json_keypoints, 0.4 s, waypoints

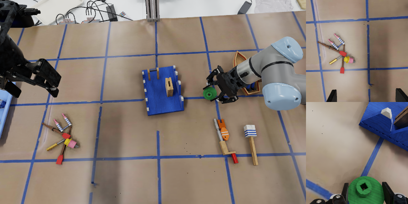R 558 -220 27, 4 48 -88, 84 47 29, 54. L 422 270 334, -11 3 -99, -3 -100 -3, 88. Camera 226 -16 698, 41 4 -91, -2 -100 -5
{"right": {"points": [553.9, -277.9, 132.3, 527.3, -237.7, 16.4, 589.1, -203.1, 37.8]}, "left": {"points": [435.0, 266.8, 453.2, 420.4, 216.7, 332.5, 423.8, 324.2, 335.4]}}

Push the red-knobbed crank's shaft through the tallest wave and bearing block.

{"right": {"points": [554.4, -278.7, 129.1, 544.8, -229.1, 18.9, 573.2, -213.1, 28.9]}}
